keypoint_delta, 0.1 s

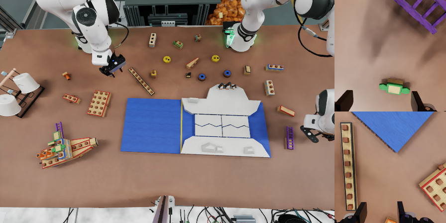R -292 765 497, 0 100 0, -76 0 -65, 48. L 802 871 202, 48 87 10, -42 12 90, 84. Camera 936, -2 94 33, 100 2 0

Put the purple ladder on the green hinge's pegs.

R500500500503500503496500497 L479486517454524424467510497
